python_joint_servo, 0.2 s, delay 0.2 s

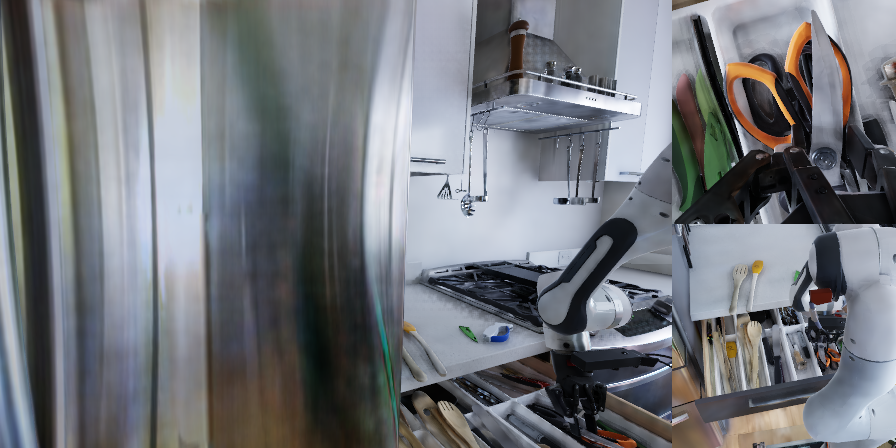R joints -1 14 -3 -139 2 138 5, 406 -31 -89, -30 3 -95, 20 98 -3, 36. Camera -43 724 427, 94 -33 -10, -33 -94 2
arm.servo_j([-0.019, 0.252, -0.056, -2.428, 0.031, 2.402, 0.086])
arm.gripper.move(0.036)

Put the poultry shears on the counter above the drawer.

arm.servo_j([-0.021, 0.258, -0.052, -2.428, 0.039, 2.421, 0.074])
